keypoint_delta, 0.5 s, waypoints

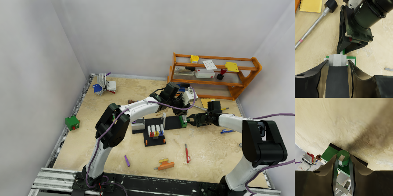R 279 793 449, -30 83 47, 10 52 -85, 21. L 227 683 448, 86 50 12, 14 1 -99, 34. Camera 819, 1 79 62, 100 -2 0

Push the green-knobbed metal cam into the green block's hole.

R500500500502508486498491514 L501501499496503515501504480
